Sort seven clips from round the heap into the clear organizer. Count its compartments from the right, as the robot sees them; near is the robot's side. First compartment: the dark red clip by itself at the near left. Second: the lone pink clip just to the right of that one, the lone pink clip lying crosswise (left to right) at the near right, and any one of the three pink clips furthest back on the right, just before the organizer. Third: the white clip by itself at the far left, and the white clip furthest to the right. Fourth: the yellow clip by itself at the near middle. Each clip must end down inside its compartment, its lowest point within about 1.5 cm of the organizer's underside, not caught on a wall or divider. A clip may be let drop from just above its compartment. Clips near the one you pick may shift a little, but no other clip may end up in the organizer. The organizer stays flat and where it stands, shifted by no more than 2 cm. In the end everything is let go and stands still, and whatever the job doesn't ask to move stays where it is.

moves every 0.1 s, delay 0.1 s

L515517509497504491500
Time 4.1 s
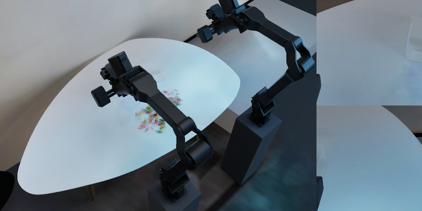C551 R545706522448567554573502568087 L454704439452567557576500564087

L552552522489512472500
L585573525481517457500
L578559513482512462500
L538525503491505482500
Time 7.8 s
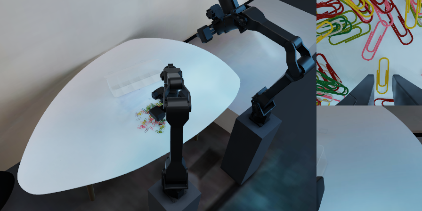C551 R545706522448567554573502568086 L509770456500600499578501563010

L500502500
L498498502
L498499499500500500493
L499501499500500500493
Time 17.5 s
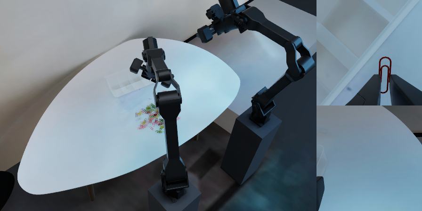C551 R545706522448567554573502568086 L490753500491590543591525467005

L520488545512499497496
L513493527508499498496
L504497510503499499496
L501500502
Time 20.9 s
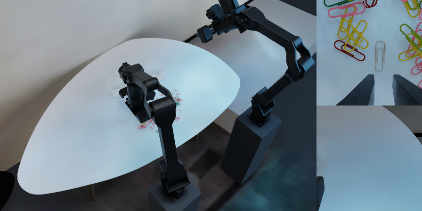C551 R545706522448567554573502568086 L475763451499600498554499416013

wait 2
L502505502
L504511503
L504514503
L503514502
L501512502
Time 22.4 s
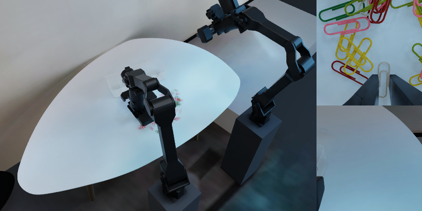C551 R545706522448567554573502568086 L476769452498600500555501416007

L501503498499500499493
L501497498499500500495
L501491499499500500495
L501488499
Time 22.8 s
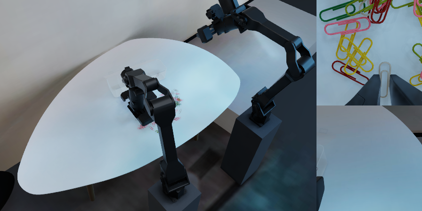C551 R545706522448567554573502568086 L476769452499600498555499416005

L499484501
L499484501
L499484501
L499485500
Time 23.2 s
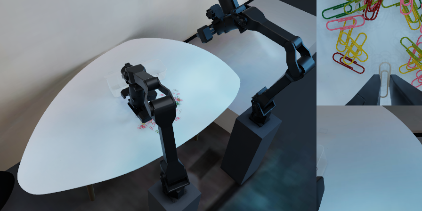C551 R545706522448567554573502568086 L476764452499600498555499416005

L499484501
L500490501
L500495501
L499499500
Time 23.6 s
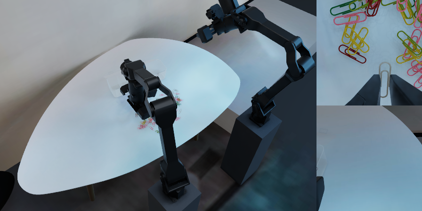C551 R545706522448567554573502568086 L476759452499600498555499416005

hold
L498499504501499500496
L497497517504495501496
L494494533508489502496
L493491546511484503496
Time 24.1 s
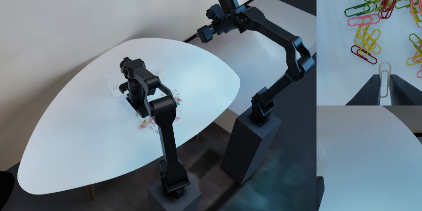C551 R545706522448567554573502568086 L475758458497600503561504421005

L493488556514481502496
L494487562515479501496
L496486563517478500496
L499485561517478498496
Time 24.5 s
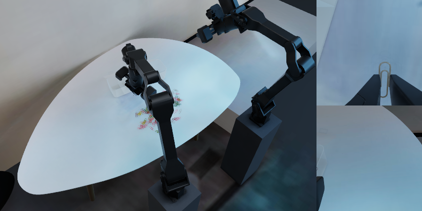C551 R545706522448567554573502568086 L472754482490597521580520443005

L502485556517480496496
L503487547514483496496
L503490535511488496496
L502494521507493498496
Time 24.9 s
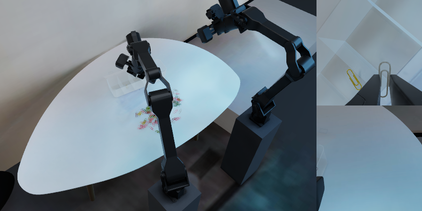C551 R545707522448567554573502568086 L473750500487593535591525467005

L501497509503497499496
L500499502
hold
hold
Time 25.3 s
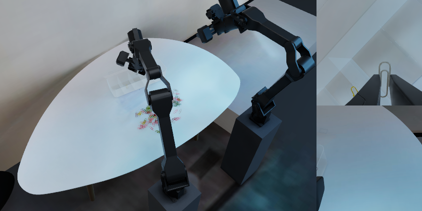C551 R545707522448567554573502568086 L473749504487591539593525472005

hold
L500499500500500500514
L500498500500500500509
L500498500500500500508
L500500500500500500494
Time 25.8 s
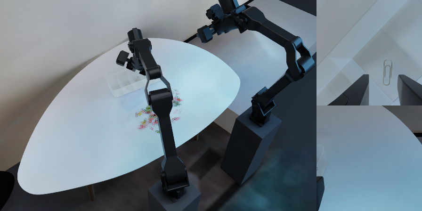C551 R545707522448567554573502568086 L473749504487591539593525472014

L500500501500500500505
hold
hold
hold
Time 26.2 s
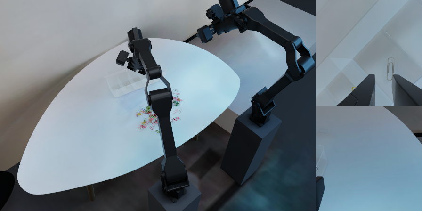C551 R545707522448567554573502568086 L473749504487591539593525472012

hold
L500501498500499500500
L501502492499496498500
L504504485498492495500
L505504478497487493500
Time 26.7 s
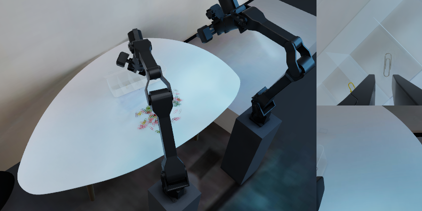C551 R545707522448567554573502568086 L474749502487592537594523475012

L508506470495484491500
L509508464494481490500
L511510458494478489500
L512511454493476489500
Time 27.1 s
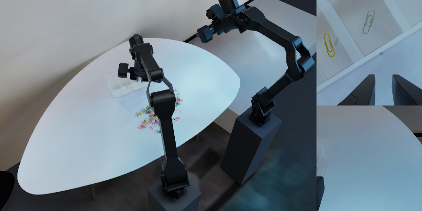C551 R545707522448567554573502568086 L477752489490595528599511497012

L513512450492474490500
L514513447492474491500
L515513445492474492500
L515513446492474492500
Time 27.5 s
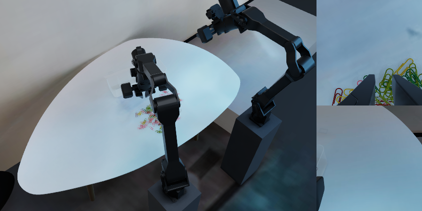C551 R545707522448567554573502568086 L483756466495599513593500536012

L514513449492475493500
L514513452492477495500
L513511458493481496500
L511509466495484497500
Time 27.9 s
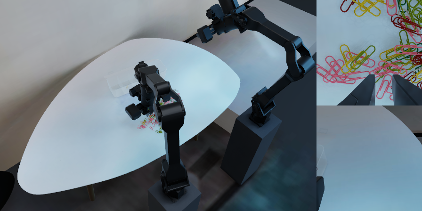C551 R545707522448567554573502568086 L487760448498600503579500562012

L508507474496488498500
L505504484498493499500
L502501495
hold
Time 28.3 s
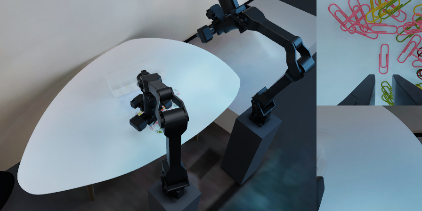C551 R545707522448567554573502568086 L490762439500600498569502572012

hold
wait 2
L501504500
L501507500
L502510500
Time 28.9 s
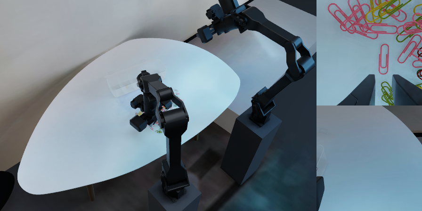C551 R545707522448567554573502568086 L490763439500600498569501572012

L503510500499499500500
L502511499
L502511499
L501510500
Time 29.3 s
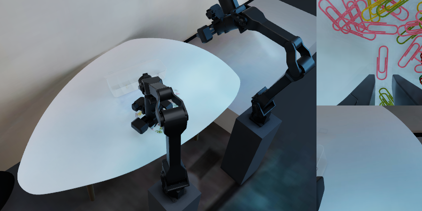C551 R545707522448567553573502568086 L491767439500600498568502573012

L501510499
L501507499
L500504500
L500503499
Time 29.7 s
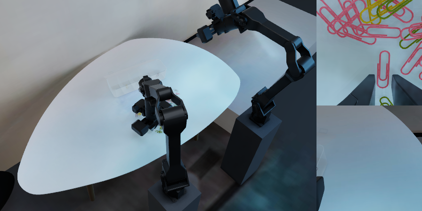C551 R545707522448567553573502568086 L491770439500600498568501573012

L500502499
L501503499500500500494
L501503500500500500494
L499499499500500500494
L500499498
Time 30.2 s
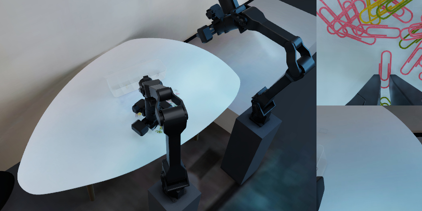C551 R545707522448567553573502568086 L491770439500600498568501573005

L500495499
L500490499
L500487500
L500487499
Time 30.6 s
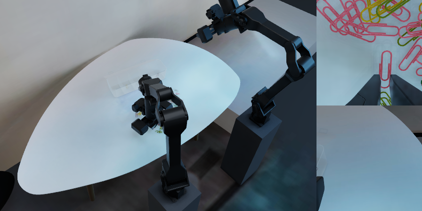C551 R545707522448567553573502568086 L491767439501600498568501573005

L500486500
L500486500
L500492500
L500497499
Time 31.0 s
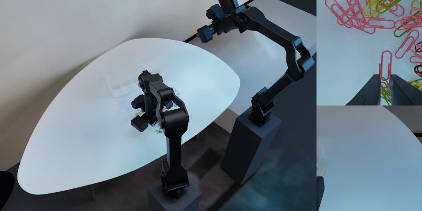C551 R545707522448567553573502568086 L491762439500600498568501573005

hold
hold
L498499510503500501496
L493497537510503503496
L487493572519506506496
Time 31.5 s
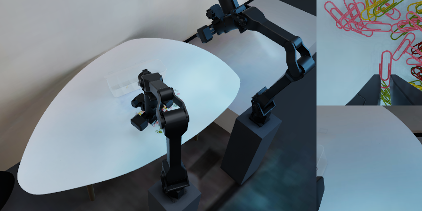C551 R545707522448567553573502568086 L490761444499600503569499573005

L485486599526508509496
L488479612530509510496
L492474612531510510496
L497473600529509509496
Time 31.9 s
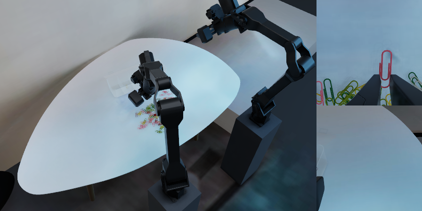C551 R545707522448567553573502568086 L485755487489590542578482559005

L500476578523507507496
L501485547514504505496
L501493519506502502496
L500499504
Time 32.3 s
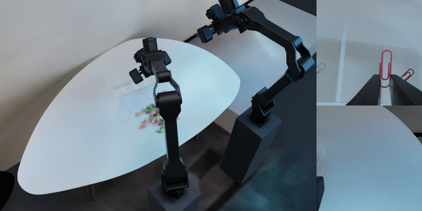C551 R545707522448567553573502568086 L485749508487578561584475549005

hold
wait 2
L500500499499500500514
L500499499500500500509
L500493500500500500540
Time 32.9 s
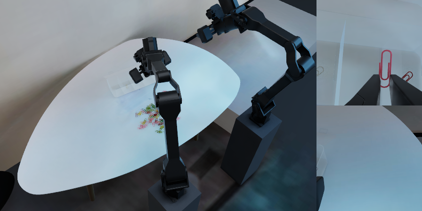C551 R545707522448567553573502568086 L485749508487578561584475549019

L500488500500500500540
L500483501500500500540
L500484500500500500539
L500490500500500500520
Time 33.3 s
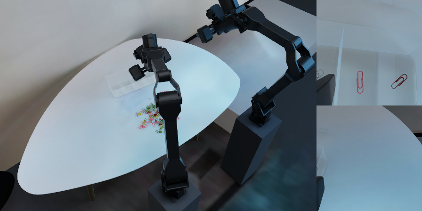C551 R545707522448567553573502568086 L485744508487578561584476549077

L500496500500500500509
hold
hold
hold
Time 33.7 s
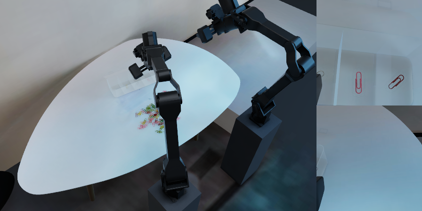C551 R545707522448567553573502568086 L485743508487578561584476549086

hold
L496496497501500501500
L485485486501499502500
L470471470501497504500
L459458455502495507500
L454453440502494508500
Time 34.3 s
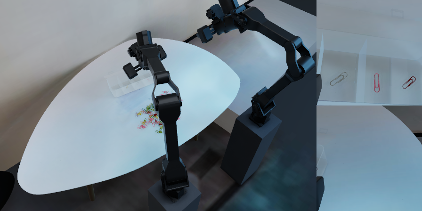C551 R545707522448567553573502568086 L475733498481576562583479551086

L455452428502494509500
L460455419501494510500
L468461417500493511500
L477468418499493511500
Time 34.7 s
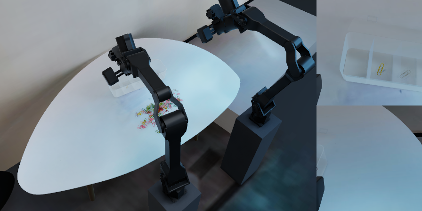C551 R545707522448567553573502568086 L460715472468572562581487557086

L486476425499494510500
L493483436499495508500
L498490453499496506500
L500496472499497504500
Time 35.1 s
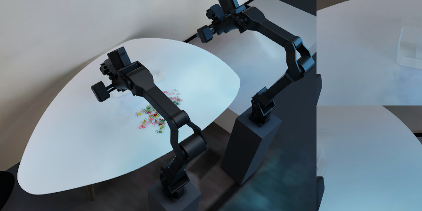C551 R545707522448567553573502568086 L454705444454567558577497563086

L501499489
L500500497
L500500499
hold
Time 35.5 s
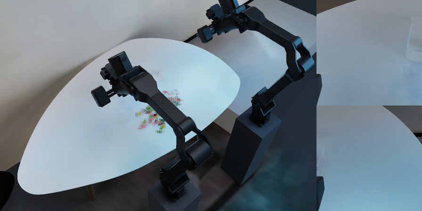C551 R545707522448567553573502568086 L454704439452566557576500565086

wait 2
R497504500499499499500
R489514498495497496500
R478528496490495492500
R469542491486492487500
R464552485484491484500
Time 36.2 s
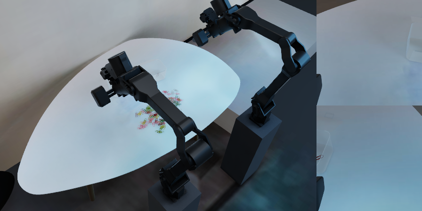C551 R538717519453578541569503573086 L454704439452566557576500565086

R463560478482490481500
R464564472482489479500
R469566468483489478500
R475563465485489478500
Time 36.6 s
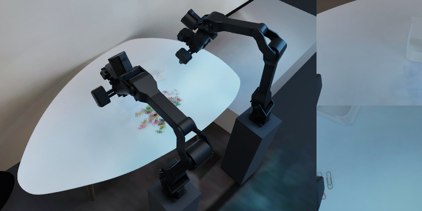C551 R524742508474596514558504582086 L454704439452566557576500565086

R482557464487490479500
R488548468489492482500
R493536475492494486500
R497521485496496492500
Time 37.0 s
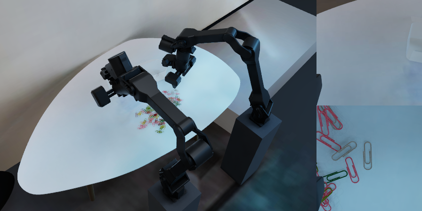C551 R520760496497600498549503587086 L454704439452566557576500565086

R499508494499498497500
hold
hold
hold
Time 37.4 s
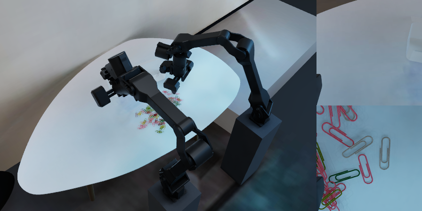C551 R520764493502600496547503588086 L454704439452566557576500565086

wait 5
R499502501500500500460
R497504502500500500460
R496504502500500500460
R496504502500500500463
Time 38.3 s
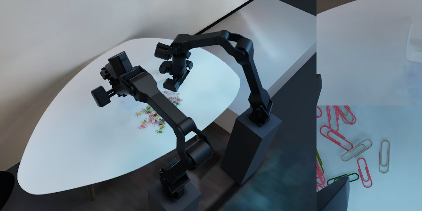C551 R519765493502600496547503588040 L454704439452566557576500565086

R497504502500500500485
R497505502500500500494
R497505501500500500506
R497505501
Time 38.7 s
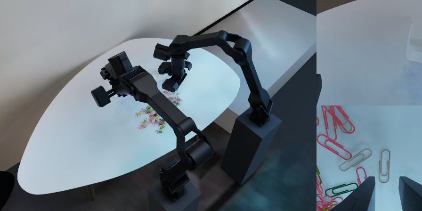C551 R518767494502600496547503588014 L454704439452566557576500565086

R497505501
R497504501
R498506501
R499507500
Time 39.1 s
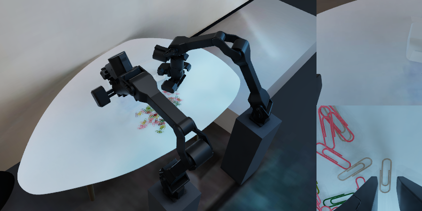C551 R518769494502600496547503588013 L454704439452566557576500565086

R500507500
R500505500
R500503499500499500495
R500503500500500500495
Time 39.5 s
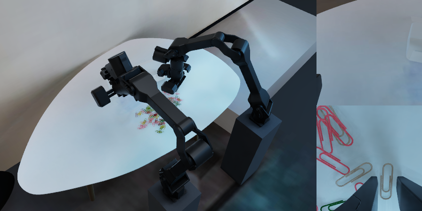C551 R518771494502600496547502588012 L454704439452566557576500565086

R500503499
R500502499
R501502499500500500492
R500502499500499500492
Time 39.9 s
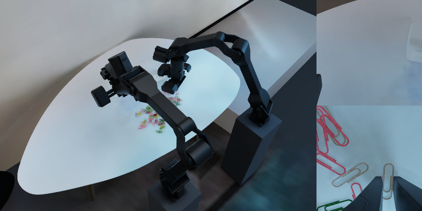C551 R518771495502600497547502588007 L454704439452566557576500565086

R500497499499499500495
R500491499499500500495
R499487499500500500495
R500485500
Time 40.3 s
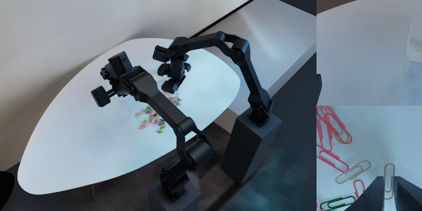C551 R518768495502600496547503588005 L454704439452566557576500565086

R500485500
R500485499
R499485500
R499485500
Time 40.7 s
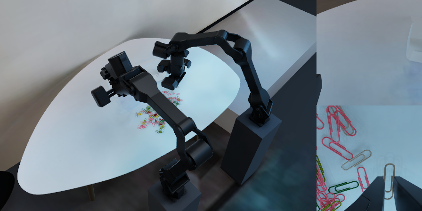C551 R517763495502600496547502588005 L454704439452566557576500565086

R499485500
R500484500
R500484500
R500485500
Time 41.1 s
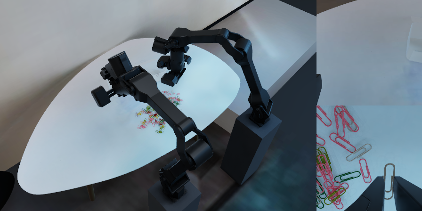C551 R517757495502600496547502588005 L454704439452566557576500565086

R499491500
R500496500
hold
hold
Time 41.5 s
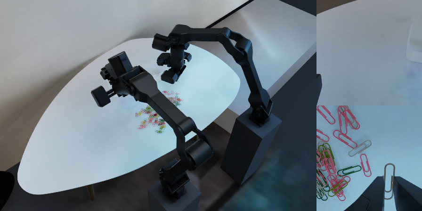C551 R517754495502600496547502588005 L454704439452566557576500565086

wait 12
R489500503501497503495
R462500510505491511495
R432497517511484520495
R412492519515479525495
R409487516517478525495
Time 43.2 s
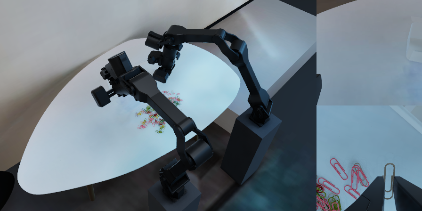C551 R494754500478597507529500596005 L454704439452566557576500565086

R423485511516481522495
R450488505511488515495
R479495502505495506495
R496500501
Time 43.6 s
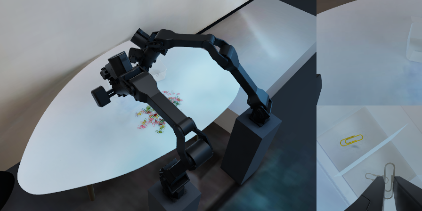C551 R471750503455588514511490599005 L454704439452566557576500565086

hold
hold
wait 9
R500498500500500500514
R501497500500500500508
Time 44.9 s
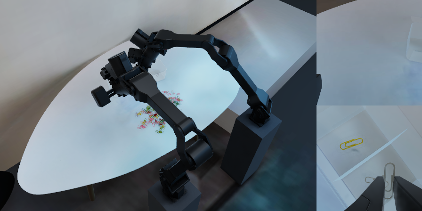C551 R471751503456588514511490599006 L454704439452566557576500565086

R500492500500500500507
R500488500500500500494
R499484500500500501505
R500485500
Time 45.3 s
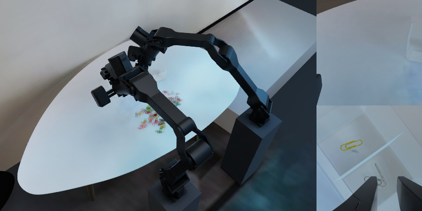C551 R471747503456588514511490599014 L454704439452566557576500565086

R500491500
R500496500
hold
hold
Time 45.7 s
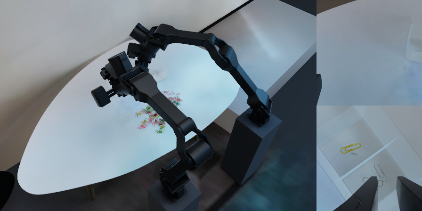C551 R471744503455588514511490599013 L454704439452566557576500565086

hold
hold
R508509496500497495500
R528528484498491484500
R553547472496484471500
